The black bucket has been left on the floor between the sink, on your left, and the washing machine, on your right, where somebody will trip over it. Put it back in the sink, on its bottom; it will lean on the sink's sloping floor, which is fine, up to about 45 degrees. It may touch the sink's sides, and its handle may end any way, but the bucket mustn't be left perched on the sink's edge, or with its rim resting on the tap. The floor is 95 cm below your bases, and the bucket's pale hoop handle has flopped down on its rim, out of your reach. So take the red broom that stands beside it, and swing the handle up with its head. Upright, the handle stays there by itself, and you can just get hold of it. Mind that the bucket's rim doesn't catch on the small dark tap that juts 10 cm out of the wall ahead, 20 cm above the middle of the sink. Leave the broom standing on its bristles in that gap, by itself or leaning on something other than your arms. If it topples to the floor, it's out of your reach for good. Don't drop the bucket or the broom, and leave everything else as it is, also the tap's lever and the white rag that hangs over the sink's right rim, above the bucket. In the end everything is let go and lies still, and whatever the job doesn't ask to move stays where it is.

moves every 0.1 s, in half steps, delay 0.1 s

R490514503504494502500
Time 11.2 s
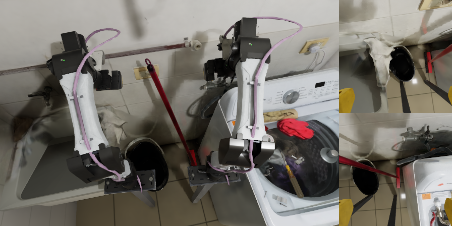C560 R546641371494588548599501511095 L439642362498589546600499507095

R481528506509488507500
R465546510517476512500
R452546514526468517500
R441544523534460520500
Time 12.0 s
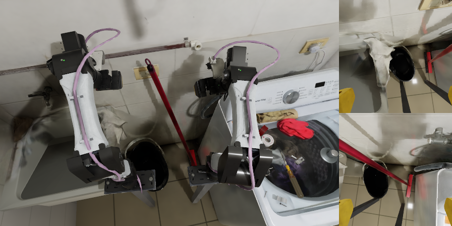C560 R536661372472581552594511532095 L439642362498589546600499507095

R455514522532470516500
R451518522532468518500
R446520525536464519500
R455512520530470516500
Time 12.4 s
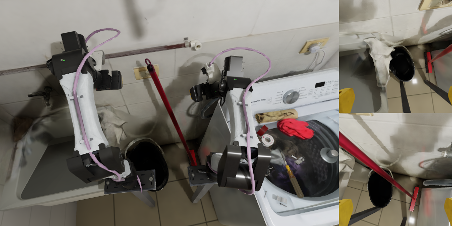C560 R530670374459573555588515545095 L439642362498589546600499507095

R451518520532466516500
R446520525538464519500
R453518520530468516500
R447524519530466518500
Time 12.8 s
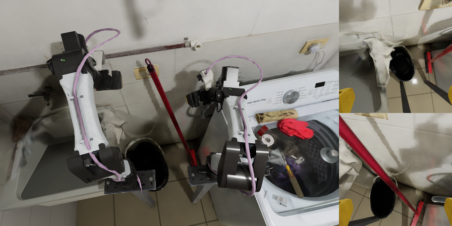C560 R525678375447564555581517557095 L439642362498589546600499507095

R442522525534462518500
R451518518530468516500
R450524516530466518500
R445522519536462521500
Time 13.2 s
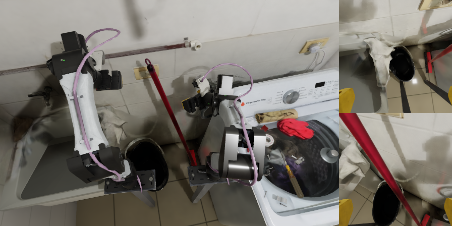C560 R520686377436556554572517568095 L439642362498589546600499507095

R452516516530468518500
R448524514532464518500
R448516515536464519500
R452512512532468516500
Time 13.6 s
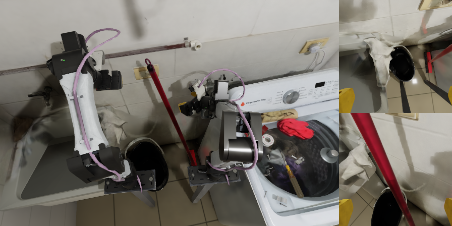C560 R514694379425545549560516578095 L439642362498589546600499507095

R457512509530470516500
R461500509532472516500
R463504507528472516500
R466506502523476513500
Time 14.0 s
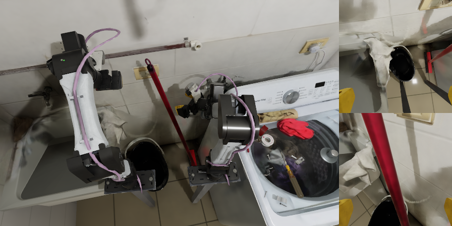C560 R510699380419538545552513584095 L439642362498589546600499507095

R472498500521478511500
R474496499519482508500
R476498497515482508500
R476502495513484508500
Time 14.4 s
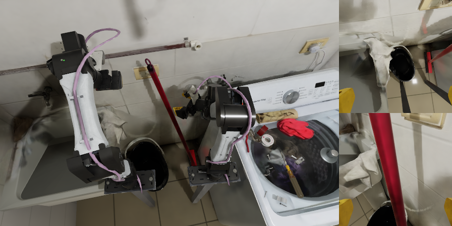C560 R507701381414531541546508589095 L439642362498589546600499507095

R478504495511484509500
R478504497511484509500
R480500495509486507500
R484494496507488507500
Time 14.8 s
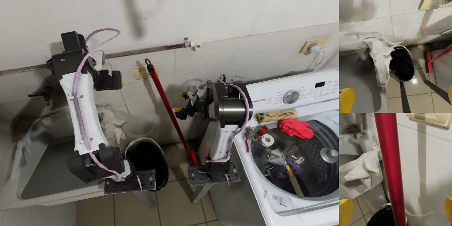C560 R505704381413529539542507590095 L439642362498589546600499507095

R486490496507490505500
R488492496505490505500
R491494495503492504500
R491494495501492504500
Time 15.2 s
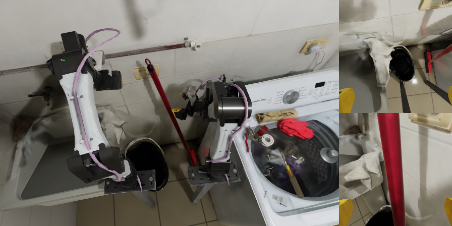C560 R505703381412527538541505591094 L439642362498589546600499507095

R492494497502494502500
R494496499
hold
hold
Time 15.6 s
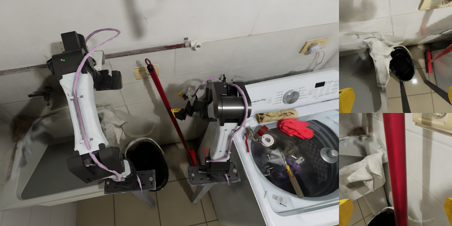C560 R503703381410525536538504592094 L439642362498589546600499507095

hold
hold
R483506506498496500500
R466510512498490500500
R447516521498486500495
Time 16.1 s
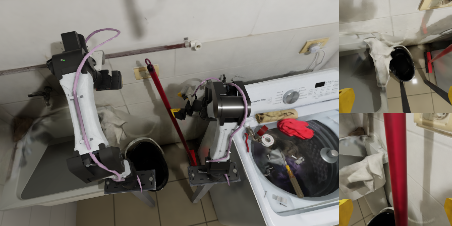C560 R501703382409525533535504594094 L439642362498589546600499507095

R440518525498484500495
R443518523498486500490
R447516521498488500493
R454514516498490500489
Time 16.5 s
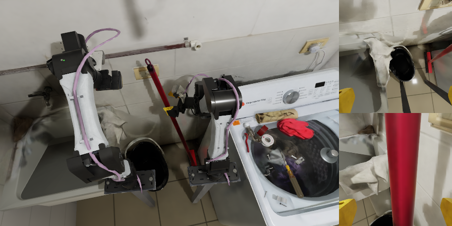C560 R492706385406525524525503597085 L439642362498589546600499507095

R456514515496492499492
R475510509496498499460
R491508507496502499460
R503506506496504499460
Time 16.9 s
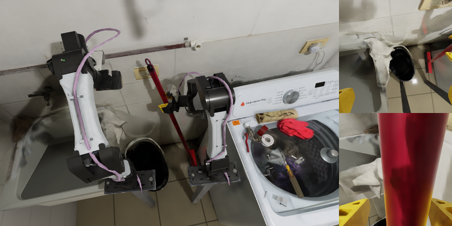C560 R485707386405524517519503598049 L439642362498589546600499507095

R505504507496506499461
R505504507496506499472
R505504507496506498478
R505504507496506498478
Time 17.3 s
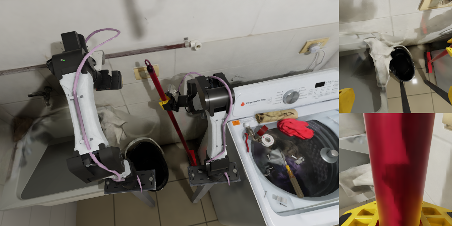C560 R485707386405524517519503598023 L439642362498589546600499507095

R503504504496504499478
R501492508497506496490
R499478510497508494490
R494458515495512489490
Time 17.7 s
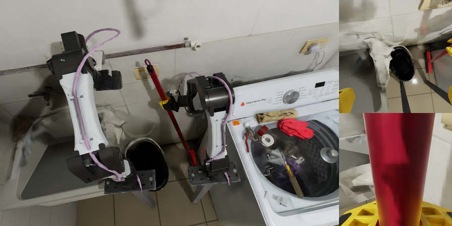C560 R485708386405524518519503598023 L439642362498589546600499507095

R491438523496516487490
R489416535496524483490
R494402548498532484490
R505408557502540488490
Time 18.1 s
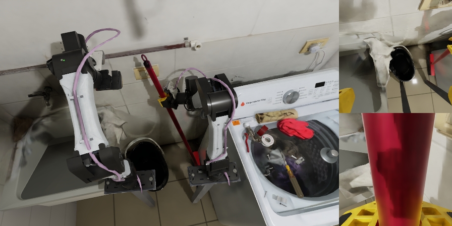C560 R483701389408532524527505596023 L439642362498589546600499507095

R518418565505546493490
R528432564510548497490
R533436561514550500490
R537432557518552504490
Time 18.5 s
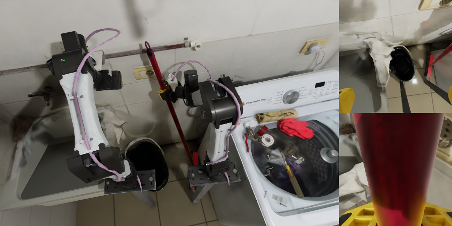C560 R486696397417536542547505588023 L439642362498589546600499507095

R542426554521554507490
R546426550521556507490
R547424544523558507490
R548422538523558507490
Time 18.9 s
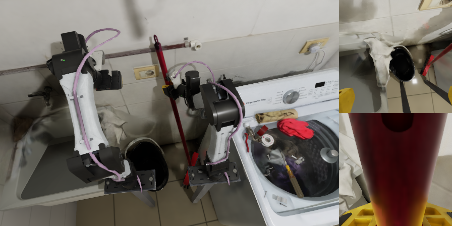C560 R493694402431535563568502574023 L439642362498589546600499507095

R546418534525558509490
R550416533527558509490
R553414529527556509490
R554412523529554508490
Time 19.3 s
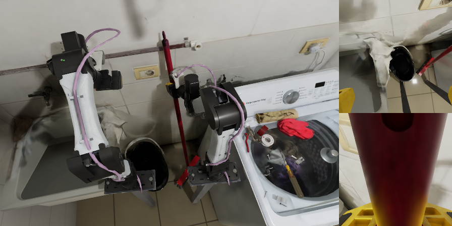C560 R499693405449534579584501553023 L439642362498589546600499507095

R554408519530554506490
R553408515530552506490
R555406513530552504490
R557406509532552504490
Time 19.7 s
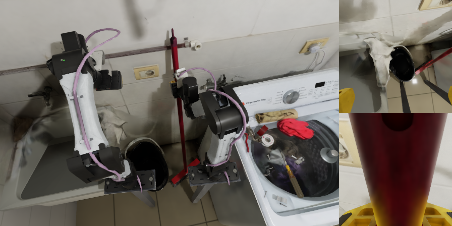C560 R506691406470532590595500532023 L439642362498589546600499507095

R560408508532554504490
R558408503530554504490
R556408501530552504490
R544410500528540504490
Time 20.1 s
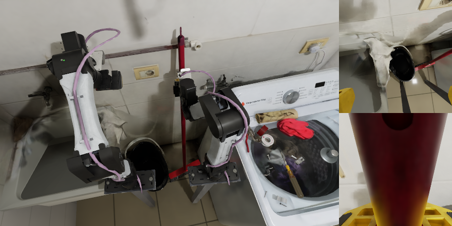C560 R512689406490530595599498511023 L439642362498589546600499507094

R539414495528536504490
R535416494528534506490
R529418492528532506490
R523420495526524505490
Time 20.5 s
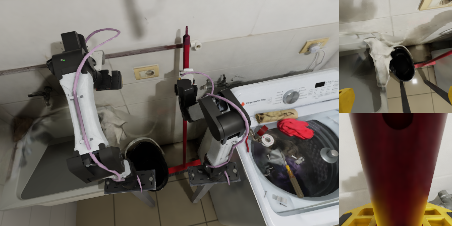C560 R517686405508527596600497493023 L439642362498589546600499507094

R521418491526524505490
R522416489526528505490
R511414489526524505490
R507414493528520506490
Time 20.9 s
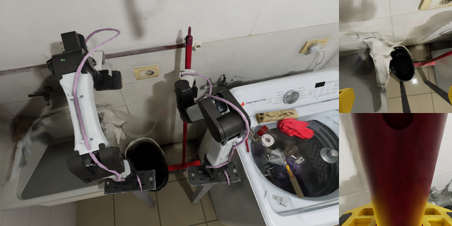C560 R519686403517525595598496483023 L439642362498589546600499507094

R506416497525514507490
R506416501525510507490
R503416504525508507490
R501418506525506507490
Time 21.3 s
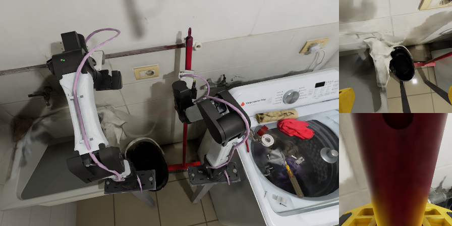C560 R520685402521525594598495479023 L439642362498589546600499507094

R499418506525504507490
R499416506525504507490
R497420508525504507490
R499430508523504507490
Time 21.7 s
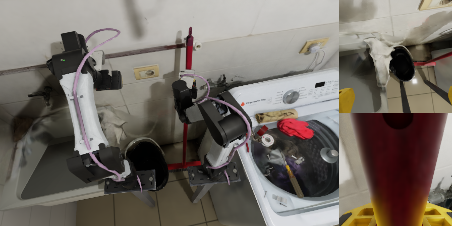C560 R520683402522524595597496478023 L439642362498589546600499507094

R497446510519502507490
R497462510515500506490
R495478505509498505490
R496492503
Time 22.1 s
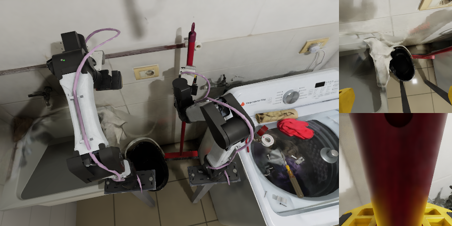C560 R520675403524515596597501476023 L439642362498589546600499507094

R498504500
R498512500
R498516498494498497490
R498516498494498497490
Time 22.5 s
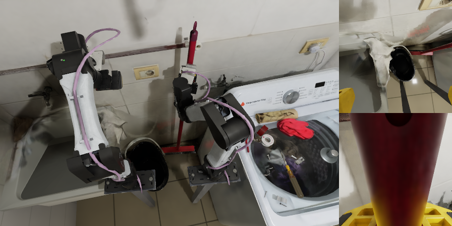C560 R520673403524513596597503476023 L439642362498589546600499507094

R498514498494498497490
R498510500
R498506500
hold
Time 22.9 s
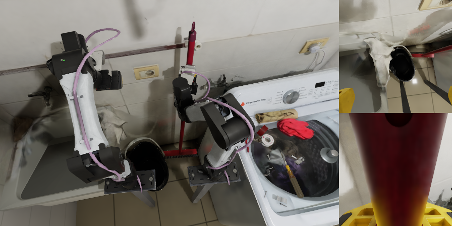C560 R520675403523516596597500477023 L439642362498589546600499507094

hold
hold
hold
hold
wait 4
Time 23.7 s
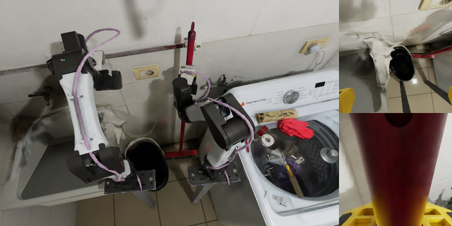C560 R520675403523516596597500477023 L439642362498589546600499507094

hold
hold
hold
hold
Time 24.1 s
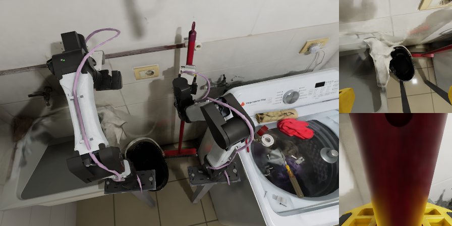C560 R520675403523515596597501477023 L439642362498589546600499507094

R502504500
R502504500
R502504500
R490498503
R479494507499502496490
R462486513
R453478520501502496490
R453474522501502496490
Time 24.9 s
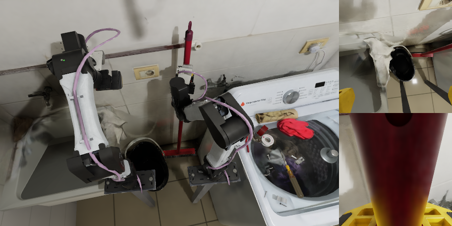C560 R515674404521515597598501478023 L439642362498589546600499507094

R455474520501502496490
R457472521
R459470519498500498490
R472462515
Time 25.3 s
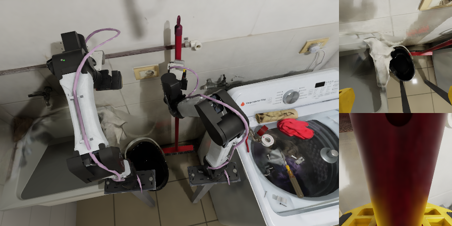C560 R507669407520513597598499480023 L439642362498589546600499507094

R485456510
R491448505
R496440499
R499430496
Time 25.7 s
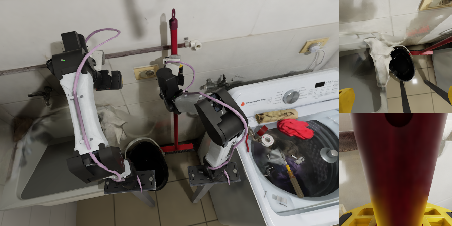C560 R505665409520514597598498480023 L439642362498589546600499507094

R499424494
R499422494
R497424494
R499422490
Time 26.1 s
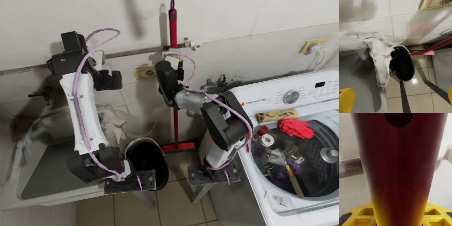C560 R504656409521514597598497479023 L439642362498589546600499507094

R500418488
R502410486
R506404485
R508398485
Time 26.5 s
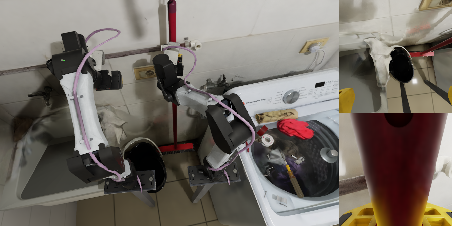C560 R503650409520517597598498480023 L439642362498589546600499507094

R512394483
R514388482506504499490
R519384480508506499490
R519382474508506499490
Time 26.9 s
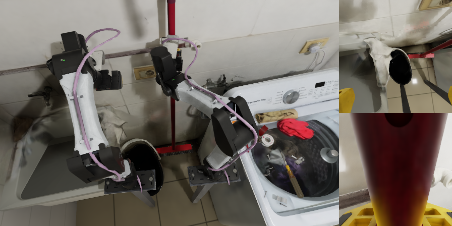C560 R502642408518518597598498482023 L439642362498589546600499507094

R520380468510508499490
R519382460510510499490
R516384454510510499490
R510396451508508499490
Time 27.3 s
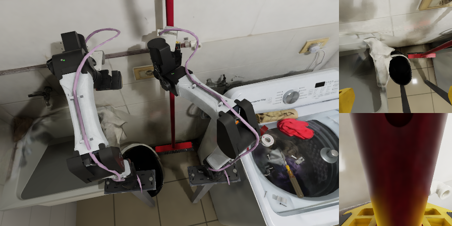C560 R501629405520515597598498480022 L439642362498589546600499507094

R504414452
R498430455
R495440459
R495442463496498499490
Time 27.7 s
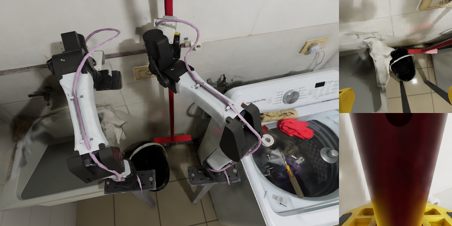C560 R500618401521511597598500478022 L439642362498589546600499507094

R502440468
R514444468498502500490
R521452464
R526470467498506498490
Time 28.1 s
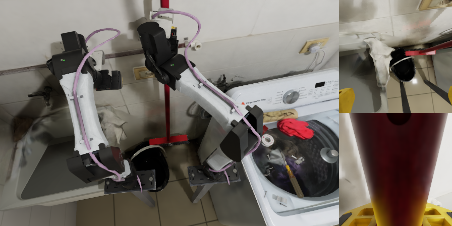C560 R497610397518512598598502482022 L439642362498589546600499507094

R528476467498506498490
R533476466499506496490
R533476466501506496490
R530478472
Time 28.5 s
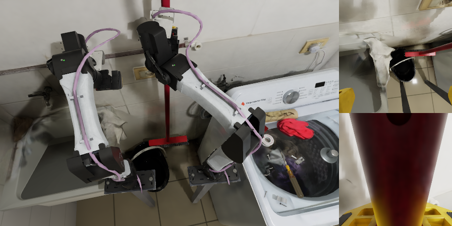C560 R498608395518512598598502482022 L439642362498589546600499507094

R525482477
R522488483
R520490484
R518490486
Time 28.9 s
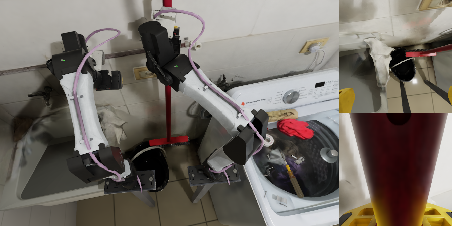C560 R499607394518511598598502481022 L439642362498589546600499507094

R518490486
R518490486
R515492490
R509496493
R506496497
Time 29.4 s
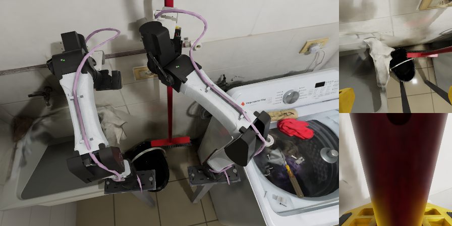C560 R500606392520512597598501480022 L439642362498589546600499507094

R502494498
R500494500
R498494500
R498494502
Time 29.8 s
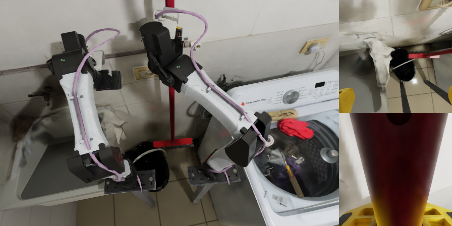C560 R501606392521512597598500479022 L439642362498589546600499507094

R498494502
R498494500
R498494500
R498494502
R498494502
R498494502
R503494490 L508524499498506502500
R508494481 L515550496496512503500
R511488491500496502490 L523574495493516505500
R514480500500494502490 L525574495497520508500
R517472512502492502490 L522568501503522508500
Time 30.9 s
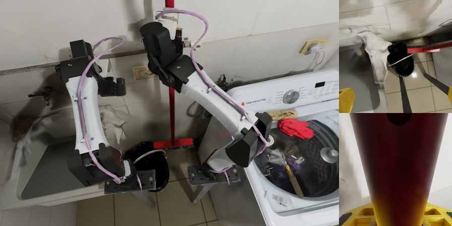C560 R501607391520513597598499480022 L442655360501592539600499501094

R517462524502490502490 L520568503505522511500
R520450533502490502490 L520568505505522511500
R500500500500500500490 L500500500500500500500
R500500500 L500500500500500500500
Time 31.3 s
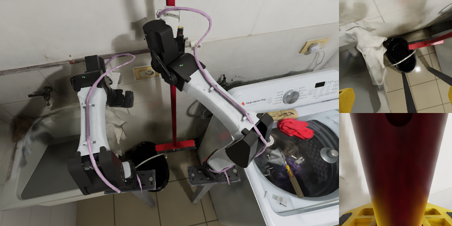C560 R502608393518515597598497482022 L446667358503593536600500492094

R501496492 L498488502
R508496497 L502506496
R506498499 L501504494
R504504502 L501500496
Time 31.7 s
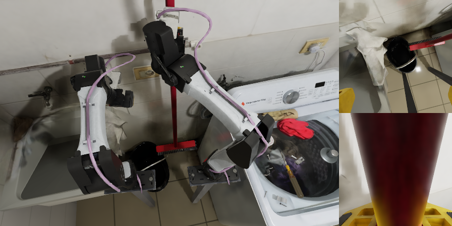C560 R501607391517514598599497484022 L445665359502593537600501493094

R504506502 L502500496
R506506503 L502500496
R510508515502506502490 L507524495498506502500
R517512528502508502490 L513550494498512504500
R518514537504508502490 L519574492495520507500
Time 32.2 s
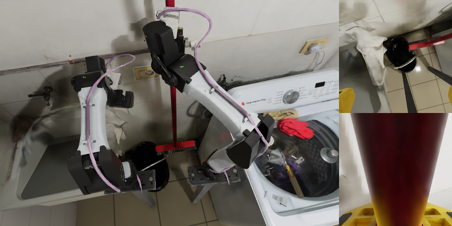C560 R502607392517514598599498483022 L446668359503593536600500492094

R518518545504508502490 L518578498497524510500
R510518548504504502490 L515574506501526510500
R499518540 L507544511505518509500
R497524542502500502490 L508544513507518509500
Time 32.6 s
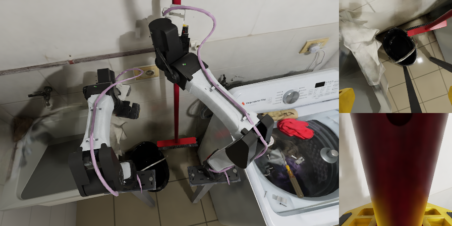C560 R506607395522512597598499478022 L450682355504596529598501481094

R497528542504500502490 L510552513507520511500
R502532549 L515574506500524512500
R496532544 L509554507501518510500
R501544542502498502490 L507554511503518508500
